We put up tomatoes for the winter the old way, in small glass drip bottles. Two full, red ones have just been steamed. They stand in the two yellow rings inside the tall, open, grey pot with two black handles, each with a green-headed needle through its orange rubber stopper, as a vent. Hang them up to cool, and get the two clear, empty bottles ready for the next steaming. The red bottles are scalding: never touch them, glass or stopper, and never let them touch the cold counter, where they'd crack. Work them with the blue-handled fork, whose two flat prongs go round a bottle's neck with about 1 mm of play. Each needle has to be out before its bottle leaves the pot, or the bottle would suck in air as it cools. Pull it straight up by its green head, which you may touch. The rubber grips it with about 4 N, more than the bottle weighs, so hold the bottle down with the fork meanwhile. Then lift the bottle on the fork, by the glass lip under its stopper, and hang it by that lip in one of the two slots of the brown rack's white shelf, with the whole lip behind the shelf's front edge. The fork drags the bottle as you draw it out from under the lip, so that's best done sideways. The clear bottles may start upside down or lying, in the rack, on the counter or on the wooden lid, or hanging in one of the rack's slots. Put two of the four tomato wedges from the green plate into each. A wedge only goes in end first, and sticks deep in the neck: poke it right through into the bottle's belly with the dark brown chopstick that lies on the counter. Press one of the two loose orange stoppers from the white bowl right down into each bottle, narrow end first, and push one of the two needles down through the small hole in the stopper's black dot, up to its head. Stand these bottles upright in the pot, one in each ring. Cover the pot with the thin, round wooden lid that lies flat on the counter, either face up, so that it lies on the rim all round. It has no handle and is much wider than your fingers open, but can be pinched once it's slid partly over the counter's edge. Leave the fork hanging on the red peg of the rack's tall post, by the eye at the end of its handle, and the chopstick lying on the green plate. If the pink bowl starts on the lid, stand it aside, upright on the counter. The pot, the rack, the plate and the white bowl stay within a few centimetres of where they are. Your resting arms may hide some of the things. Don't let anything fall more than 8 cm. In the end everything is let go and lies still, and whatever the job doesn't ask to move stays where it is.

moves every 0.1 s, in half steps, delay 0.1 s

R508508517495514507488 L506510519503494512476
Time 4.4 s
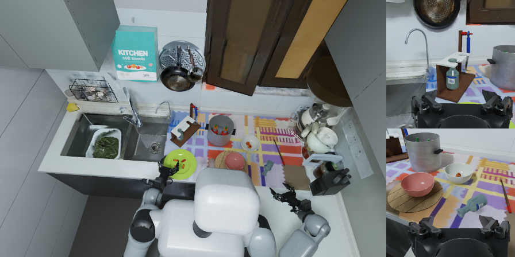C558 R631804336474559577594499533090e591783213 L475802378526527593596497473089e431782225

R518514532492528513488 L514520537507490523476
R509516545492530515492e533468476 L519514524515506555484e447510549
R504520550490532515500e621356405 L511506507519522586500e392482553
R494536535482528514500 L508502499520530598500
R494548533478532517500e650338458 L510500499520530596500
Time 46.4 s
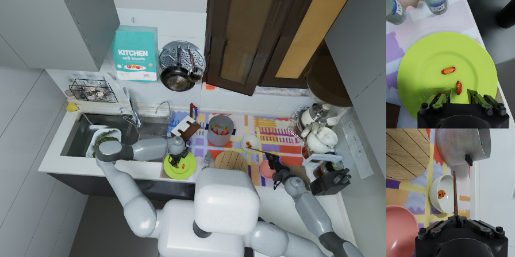C558 R622800386482551584493414551007e649729236 L481827374500600501457501410032e407717342

R457478481516474480494
R455478481516472482494
R457478481516472482494
R460480483516472482494
R458478483516472482494
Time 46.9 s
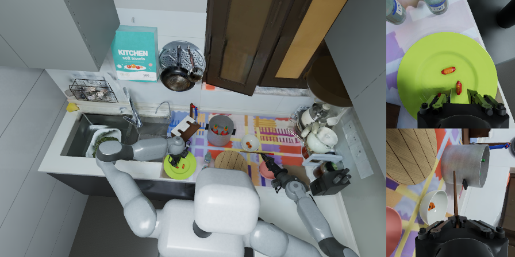C558 R611793382468543585465412531007e647730232 L481827374500600501457501410032e407717342

R458480483516472482494
R455480481518472484494
R455482481516472484494
R460484483516472482494
R460482485516472482494
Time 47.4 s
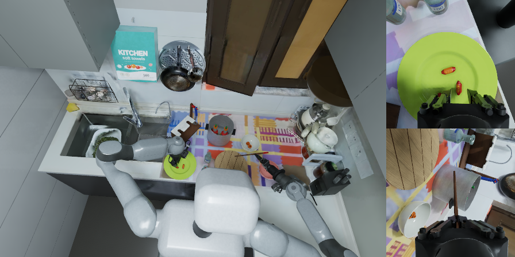C558 R600788378453536581445417505007e647729231 L481827374500600501457501410032e407717342

R456484483516472482494
R454482483516470482494
R453484481514470482494
R456484483516472480494
R454484483516470480494
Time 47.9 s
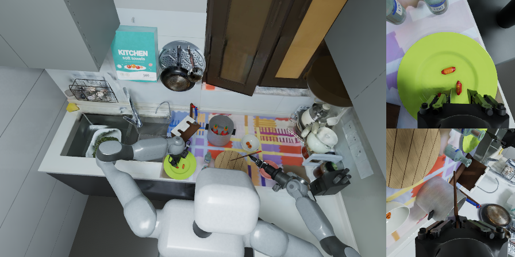C558 R589784374440534572433429478007e648728234 L481827374500600501457501410032e407717342

R452482484516470482494
R452484484516470482494
R452484484514470480494
R452482484514470480494
R450480484516470480494
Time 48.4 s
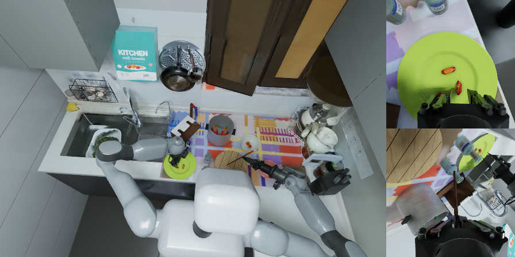C558 R577780369428538559431447450007e650726240 L481827374500600501457501410032e407717342

R450482484516470480494
R450480484516470480494
R450480484515470478494
R449480482515470478494
R447480482513470478494
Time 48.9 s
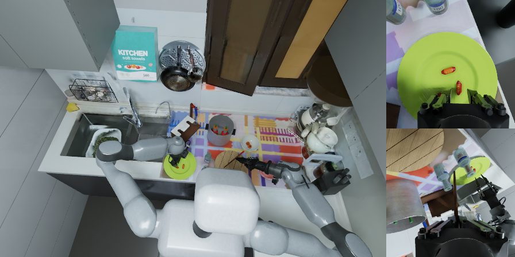C558 R566776365423545545439469427007e652723247 L481827374500600501457501410032e407717342

R449482482513470478494
R447482480515470476494
R449484480515470476494
R447480480513470476494
R449482482513472474494
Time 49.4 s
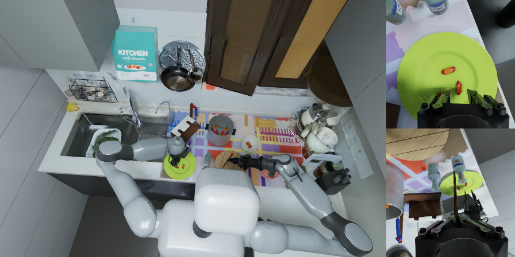C558 R555773361425558532455490411007e654718258 L481827374500600501457501410032e407717342

R449482480515472474494
R439490491508482487494
R430496504502492498494
R428506505
R432510502
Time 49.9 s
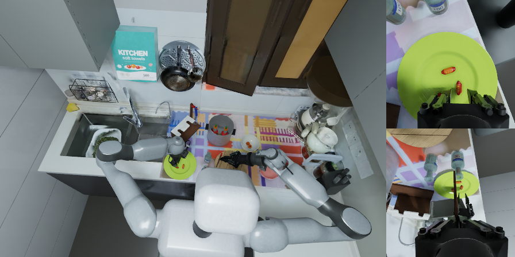C558 R540770362428563528465501406007e654712271 L481827374500600501457501410032e407717342

R453510498
R463510496
R464508500
R466508498
R471508497
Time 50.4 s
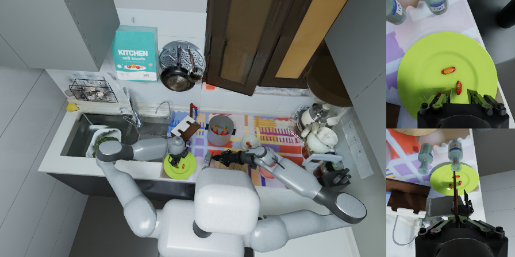C558 R531771364428563527466501406007e652707282 L481827374500600501457501410032e407717342

R479506496
R487510493
R493512495
R495514495
R497516494
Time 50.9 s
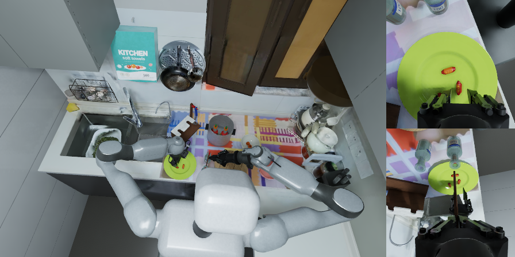C558 R528773364427563527466501406007e651706286 L481827374500600501457501410032e407717342

R500516496
R500516496
R500514496
R500510496
R500506496
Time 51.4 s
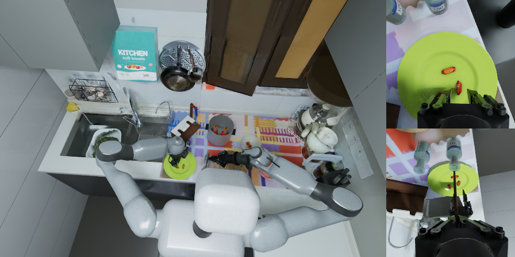C558 R528775364427563527466501406007e651706286 L481827374500600501457501410032e408717342

R500506496
R500504498
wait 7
R498508498 L500522500500496500500
R496516500500500498494 L500542500500494500500
R496522500 L500550496498494500500
